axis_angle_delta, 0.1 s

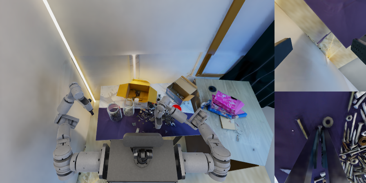R 372 -146 14, -1 0 -100, 100 0 -1, 4. L 413 421 206, -5 -3 -100, -65 -76 5, 94. Camera -109 20 1275, 55 0 -83, 1 -100 0

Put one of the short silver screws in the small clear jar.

right position: 0.0 0.0 0.4; rotation: 0.83 -0.23 -0.51 0.3; gripper: 0.1
left position: 0.0 0.0 0.0; rotation: -0.06 -0.13 -0.99 0.1
